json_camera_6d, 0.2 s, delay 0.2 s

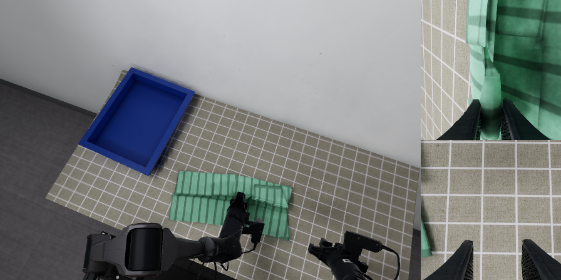R 338 298 771, 15 -7 99, 94 31 -12, 31. L 102 194 907, 26 -44 86, -11 87 48, 13. Camera 953, 0 -39 -92
{"right": {"position": [0.338, 0.298, 0.771], "rotation": [0.295, -0.948, -0.116, 0.944, 0.309, -0.119], "gripper": 0.031}, "left": {"position": [0.102, 0.194, 0.907], "rotation": [0.958, 0.221, -0.182, -0.111, 0.873, 0.475], "gripper": 0.013}}

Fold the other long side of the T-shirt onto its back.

{"right": {"position": [0.338, 0.298, 0.771], "rotation": [0.295, -0.949, -0.115, 0.944, 0.308, -0.119], "gripper": 0.032}, "left": {"position": [0.103, 0.190, 0.901], "rotation": [0.959, 0.210, -0.192, -0.093, 0.869, 0.487], "gripper": 0.011}}
